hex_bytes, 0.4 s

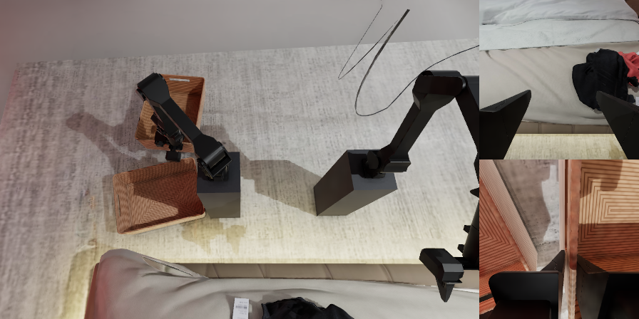R -278 1178 532, -8 99 14, 11 -13 99, 3. L 430 587 -44, -2 64 -77, -100 -1 1, 86. Camera 1341, 0 93 36, 100 0 0

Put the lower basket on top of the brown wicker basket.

88A8B239C7FA805800FFF800800800800800800000
